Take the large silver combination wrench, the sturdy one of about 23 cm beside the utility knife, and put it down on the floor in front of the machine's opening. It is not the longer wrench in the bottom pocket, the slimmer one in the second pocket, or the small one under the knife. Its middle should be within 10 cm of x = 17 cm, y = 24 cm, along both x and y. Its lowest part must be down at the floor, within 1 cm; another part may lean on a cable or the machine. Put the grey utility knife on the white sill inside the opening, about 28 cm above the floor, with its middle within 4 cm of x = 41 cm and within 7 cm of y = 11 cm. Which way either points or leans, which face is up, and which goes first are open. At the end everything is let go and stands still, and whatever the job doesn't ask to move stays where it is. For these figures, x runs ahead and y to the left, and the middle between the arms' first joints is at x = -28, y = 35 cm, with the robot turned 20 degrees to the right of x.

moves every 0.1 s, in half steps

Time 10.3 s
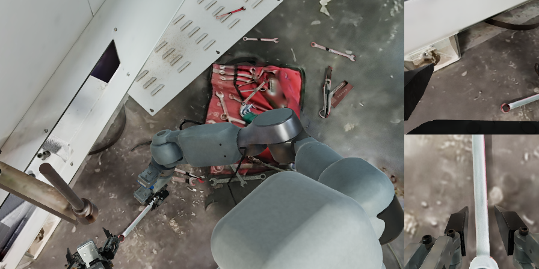C568 R454894348473591469423499564035e545773360 L417837316457558569585501553102e498783188

R500500497500500500515
R500500497500500500505
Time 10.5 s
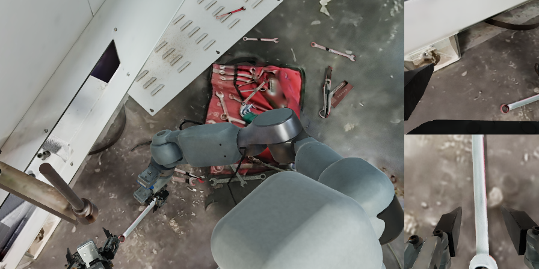C568 R453894348473591469423499564044e545773360 L417837316457558569585501553102e498783188

hold
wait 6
R502478501
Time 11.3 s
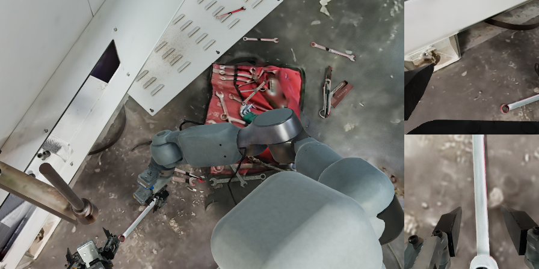C568 R454894348474591469423500564045e546773360 L417837316457558569585501553102e498783188

R502458504
R516430522502510504540
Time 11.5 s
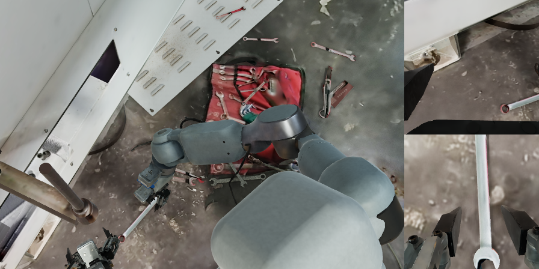C568 R455889349473592470424500566050e550771363 L417837316457558569585501553102e498783188

R527412538504520508540
R554424561508536513540
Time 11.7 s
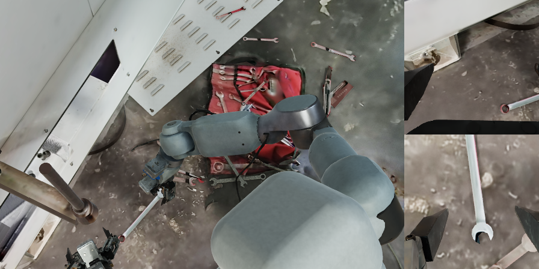C568 R459881355468591476432495573079e562769367 L417837316457558569585501553102e498783188

R566438568507546518528
R586454575505550516516
